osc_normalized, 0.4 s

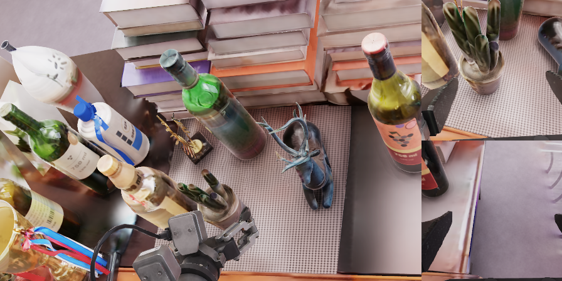R 409 -226 151, 78 9 -62, 14 -99 4, 100. L 374 203 120, 71 26 -66, 36 -93 2, 87. Camera 155 -212 859, 37 50 -78, 22 -87 -45

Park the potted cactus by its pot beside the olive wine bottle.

[0.000, 0.000, 0.000, 0.000, 0.000, 0.000, -1.00, 0.001, 0.090, -0.072, 0.002, 0.009, 0.053, -0.74]
